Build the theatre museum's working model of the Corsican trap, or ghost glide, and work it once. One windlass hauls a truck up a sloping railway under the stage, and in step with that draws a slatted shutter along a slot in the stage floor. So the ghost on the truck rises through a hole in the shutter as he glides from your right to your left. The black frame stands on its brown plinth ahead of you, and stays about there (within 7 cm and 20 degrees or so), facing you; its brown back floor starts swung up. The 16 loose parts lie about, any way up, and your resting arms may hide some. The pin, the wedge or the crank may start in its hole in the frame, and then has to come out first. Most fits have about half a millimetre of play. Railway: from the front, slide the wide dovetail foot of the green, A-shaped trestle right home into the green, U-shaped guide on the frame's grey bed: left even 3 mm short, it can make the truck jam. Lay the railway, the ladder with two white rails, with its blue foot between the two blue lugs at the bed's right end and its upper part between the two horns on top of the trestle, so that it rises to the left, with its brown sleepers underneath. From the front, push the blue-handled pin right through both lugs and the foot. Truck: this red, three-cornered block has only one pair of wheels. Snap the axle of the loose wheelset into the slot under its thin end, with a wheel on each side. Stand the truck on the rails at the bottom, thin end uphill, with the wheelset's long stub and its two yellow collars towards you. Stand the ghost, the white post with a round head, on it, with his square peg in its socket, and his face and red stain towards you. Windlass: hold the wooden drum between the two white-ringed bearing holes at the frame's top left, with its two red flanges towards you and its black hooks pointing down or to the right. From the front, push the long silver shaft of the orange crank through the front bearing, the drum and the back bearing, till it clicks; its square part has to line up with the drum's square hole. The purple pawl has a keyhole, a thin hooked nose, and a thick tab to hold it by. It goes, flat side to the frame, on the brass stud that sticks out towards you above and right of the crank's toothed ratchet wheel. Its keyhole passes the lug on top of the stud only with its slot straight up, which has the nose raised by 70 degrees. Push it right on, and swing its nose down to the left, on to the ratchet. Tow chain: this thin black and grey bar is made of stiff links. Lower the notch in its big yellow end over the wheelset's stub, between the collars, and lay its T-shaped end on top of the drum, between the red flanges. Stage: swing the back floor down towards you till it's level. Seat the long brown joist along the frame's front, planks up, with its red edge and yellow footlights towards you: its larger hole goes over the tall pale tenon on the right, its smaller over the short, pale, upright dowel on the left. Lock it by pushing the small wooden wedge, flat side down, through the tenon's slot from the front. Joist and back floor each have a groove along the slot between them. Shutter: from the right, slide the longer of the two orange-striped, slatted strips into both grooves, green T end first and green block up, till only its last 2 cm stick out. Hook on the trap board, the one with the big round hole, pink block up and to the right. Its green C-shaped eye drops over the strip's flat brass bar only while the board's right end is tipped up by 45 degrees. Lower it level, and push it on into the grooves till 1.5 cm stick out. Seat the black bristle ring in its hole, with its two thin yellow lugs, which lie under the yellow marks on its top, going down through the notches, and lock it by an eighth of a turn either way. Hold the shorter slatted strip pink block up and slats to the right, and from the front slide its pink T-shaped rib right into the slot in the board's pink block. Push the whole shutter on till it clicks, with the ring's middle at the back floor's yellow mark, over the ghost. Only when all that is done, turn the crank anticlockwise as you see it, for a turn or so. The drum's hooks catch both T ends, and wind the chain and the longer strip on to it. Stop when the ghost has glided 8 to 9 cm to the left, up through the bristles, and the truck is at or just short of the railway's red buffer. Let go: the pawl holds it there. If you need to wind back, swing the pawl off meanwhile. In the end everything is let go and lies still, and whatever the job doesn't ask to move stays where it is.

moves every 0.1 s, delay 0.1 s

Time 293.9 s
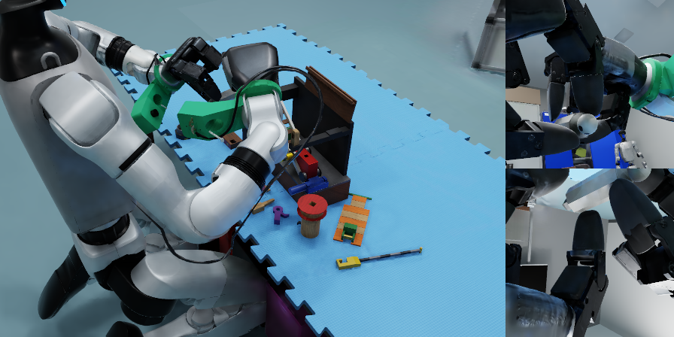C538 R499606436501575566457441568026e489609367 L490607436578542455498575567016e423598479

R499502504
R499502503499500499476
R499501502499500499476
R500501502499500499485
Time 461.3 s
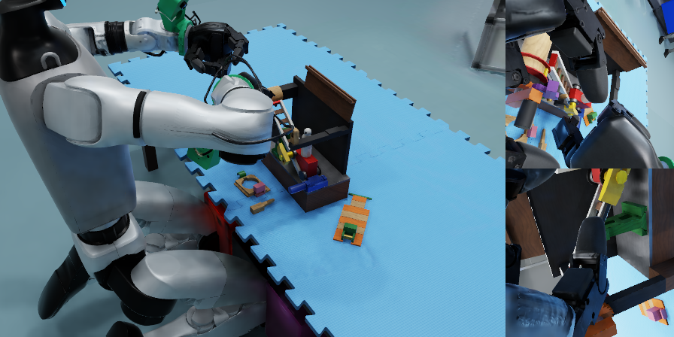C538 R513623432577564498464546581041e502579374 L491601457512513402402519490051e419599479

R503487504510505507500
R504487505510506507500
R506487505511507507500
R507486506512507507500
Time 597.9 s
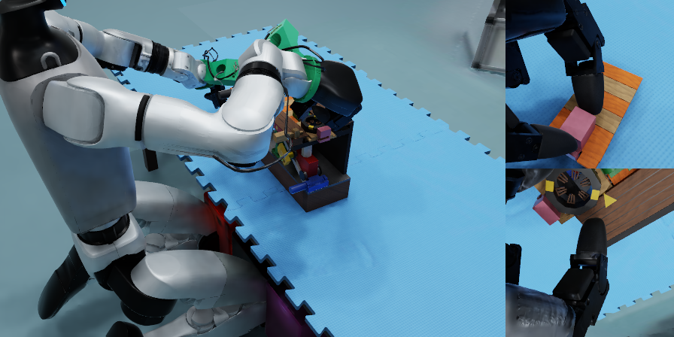C538 R530611431484593532590500544045e502582375 L498652498538586465436498424021e438600474

R497497500508499510516 L488489473491518495490
R496496501508498510511 L486487470492519495490
R496496500508498511508 L483484467493521496490
R496496500509498511506 L482482465493522496490
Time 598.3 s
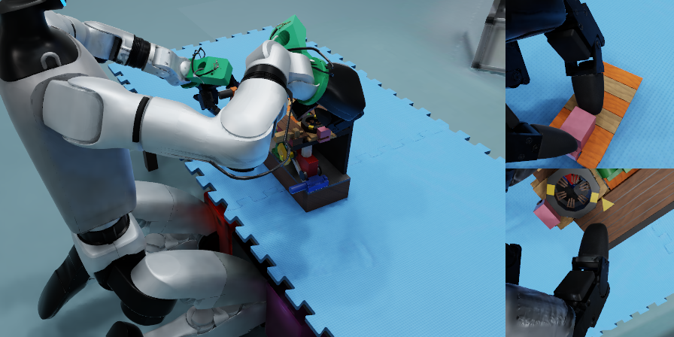C538 R529609431473587540589507545057e502582373 L490650490529581449420492441021e428597479

R497498500507499508505 L490485474495516496490
R497497500507498508505 L490484474496516497490
R496497499507497509505 L487483471496517498490
R497497498506498508500 L487485477497514498490
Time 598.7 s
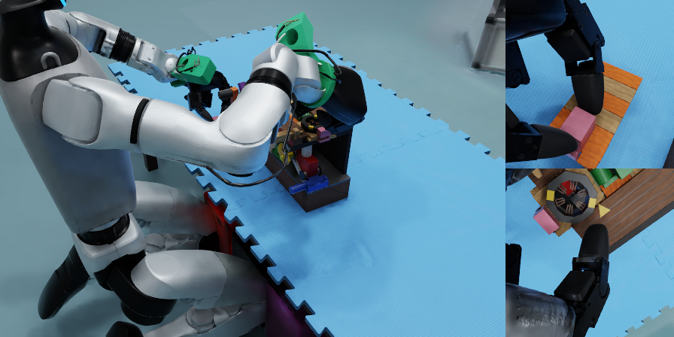C538 R529608431465581547587511547058e501582371 L484646481518578440410489458021e421594481

R496498498506498508500 L489486476497514498490
R495497498507497509500 L490485475498514498490
R495498496509497511500 L489484477499514498490
R494497496510496511500 L492486477498513498490
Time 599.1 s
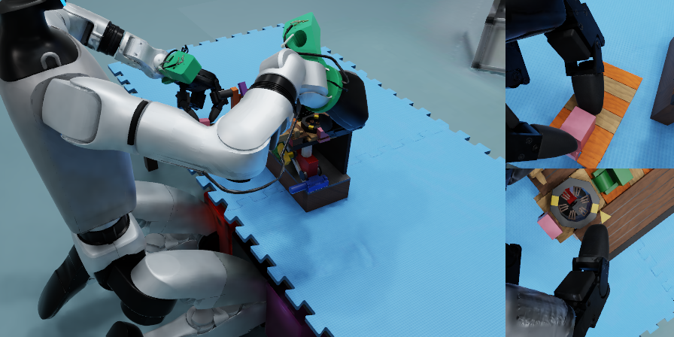C538 R528607429456574551585516550058e501583368 L478642473507577436404487474021e417590482

R494497494511496511500 L492485475498514497490
R494496494511496511500 L491483471498516497490
R493496493511495511500 L491479466498518496490
R493496492511495511500 L491477463498520496490
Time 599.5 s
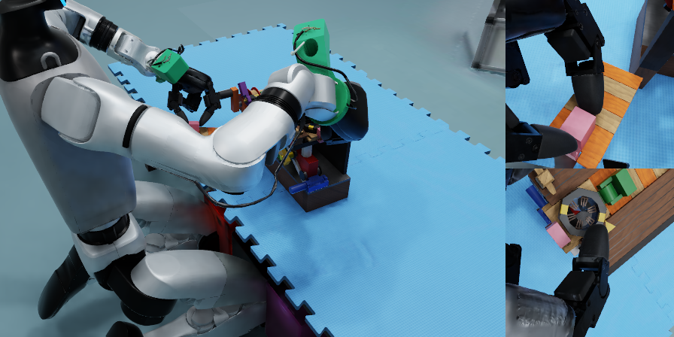C538 R526607427446562557581520556059e499585364 L474639464496575434401487491021e414587483

R495496494509496508500 L496481473498515496490
R495496493509497508500 L497482477499513496490
R494496491510496508500 L498483478499512495490
R493497487512495510500 L499480476499513494490
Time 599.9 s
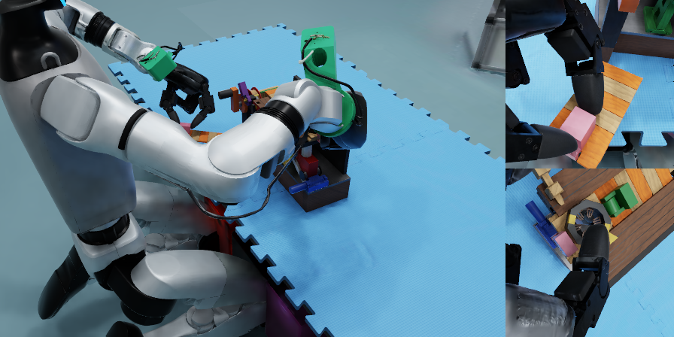C538 R525607423438551560577521560059e498586361 L472634456487574434401490508021e414585483

R493496486513495509500 L500480476499513494490
R493497485513495509500 L502478477500514493490
R493497484513495508500 L504476476501514492490
R493501484512496508500 L508475477501514491490
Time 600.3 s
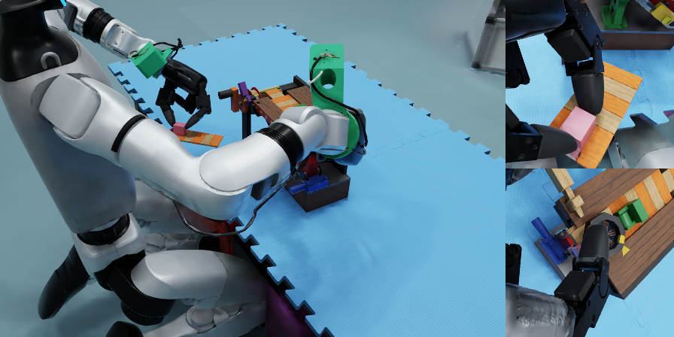C538 R523607418431537562571521567059e495589356 L471628448481575437403495523021e415583484

R493503483512497508500 L510475477501514491490
R492510484511497508500 L512478479501512491490
R491516484512498509500 L513480481501511491490
R489521486511499509500 L518482480501510491490
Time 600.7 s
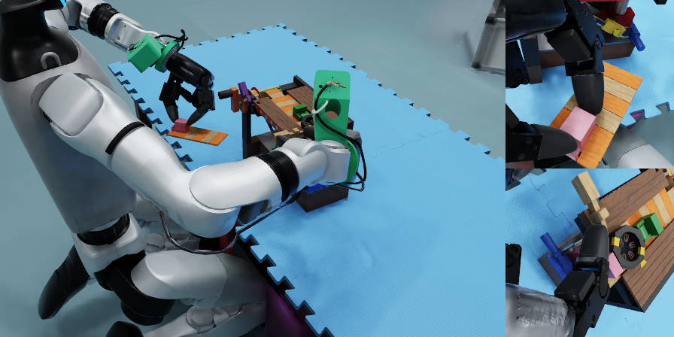C538 R520612412426523563567520571059e492593353 L474622441478577441407502538021e420584484

R487523488511500510500 L522483480501510491490
R485524493511500510500 L529487480502510493490
R483524497511500510500 L532490482503509495490
R480523502512499510500 L530495485504507498490
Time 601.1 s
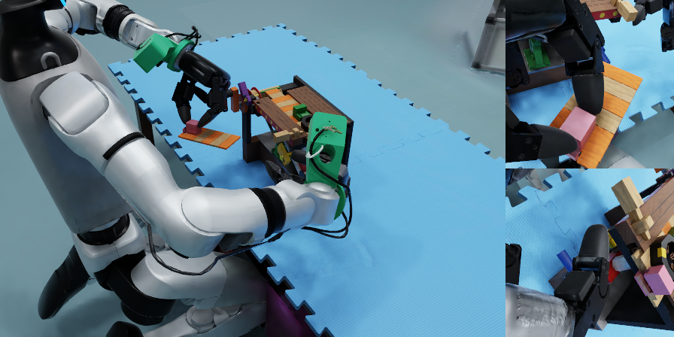C538 R516621409424510565565519573059e488599352 L481618433475580445413507549021e429585483

R477522505512499510500 L526500489504505500490
R478518507511499510500 L520502492504504501490
R480514507509500509500 L516501494504503500490
R483510508508500508500 L512500496503502500490
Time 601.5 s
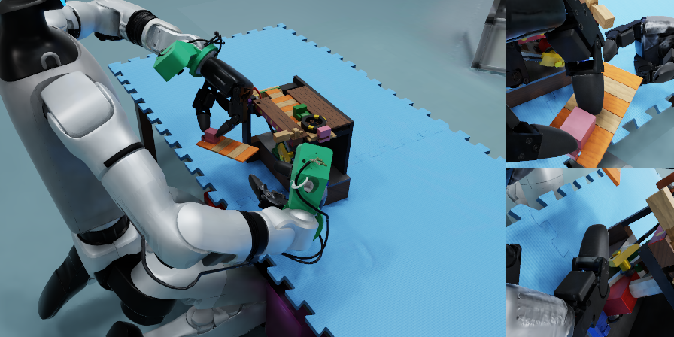C538 R509628412424493564563516576059e484607355 L489621429469583453417501556021e440587479

R482508509509499508500 L510499495503502500490
R483504510510499507500 L510499495502502500490
R482501511511499507500 L509499495502502500490
R487500507507499505500 L507497497
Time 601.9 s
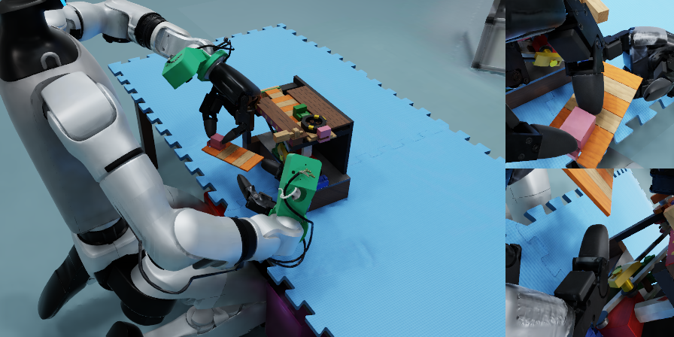C538 R504630415424483562561512578059e482611357 L491623428466584457419497558021e444587477

R489499506507499505500 L505494497
R489498505507499505500 L504492498499501497490
R490497505507499505500 L504491497499501497490
R491497504506499504500 L504491497498501497490
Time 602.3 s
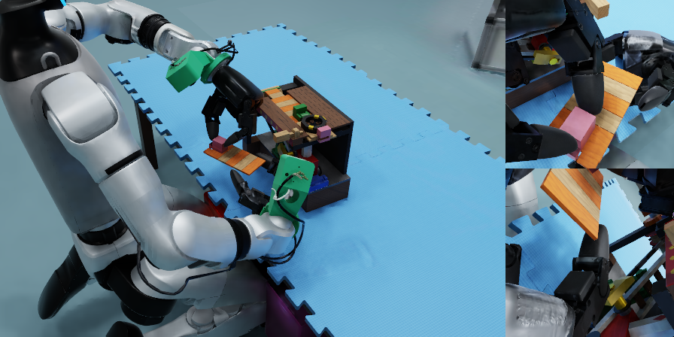C538 R502629418424476560560507579059e481613359 L491624428464584459419494558021e445587476

R491496504506499504500 L504491497498501497490
R491496505506499504500 L503492497498500497490
R491495504506498504500 L502495498
R490495504507498504500 L501497499
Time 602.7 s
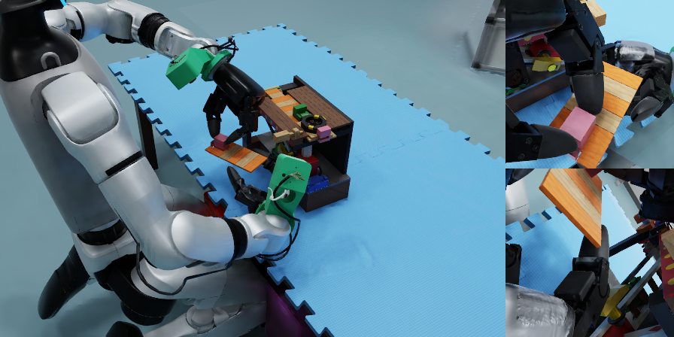C538 R500628419424472559560505580059e480614360 L492622427466584458419497559021e445587476

R491495503506499504500
R493497502504499503500
R495498500503499503500
R496499500502500503500
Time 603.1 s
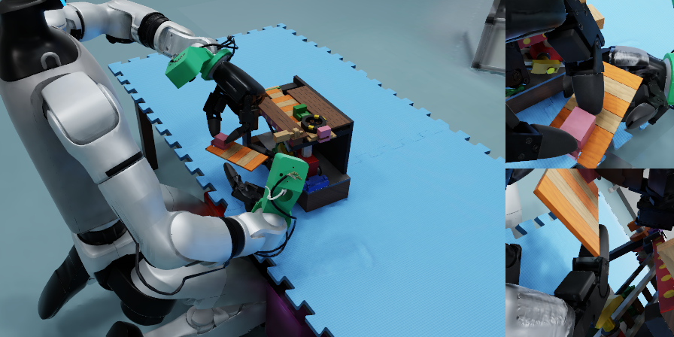C538 R499627420424469557559502581059e480615360 L492621427467584458419498559021e445587476

R496499500502500503500
R497499500502500503500
R497500500
R497500500
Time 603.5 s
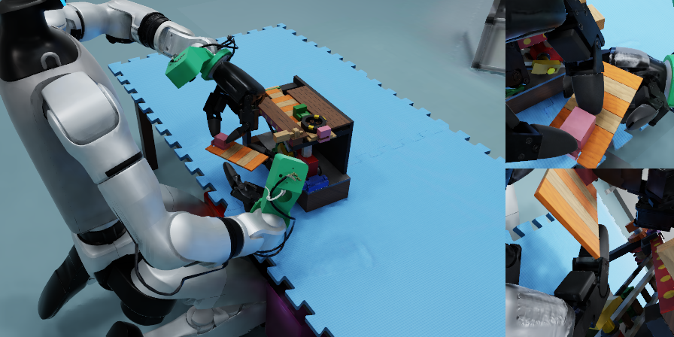C538 R499627420424466556559502580059e479615360 L492621427467584458419498559021e445587476

R497501500
hold
hold
hold
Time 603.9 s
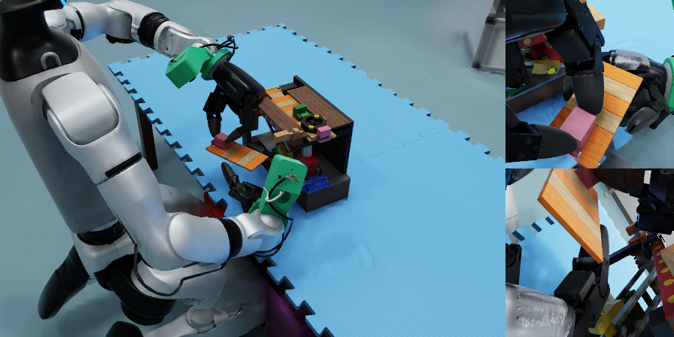C538 R498627420425466556559502581059e479615360 L492621427467584458419498559021e445587476

hold
R495497503499500499500
R491495506
R491495506
R491497506
R492498505
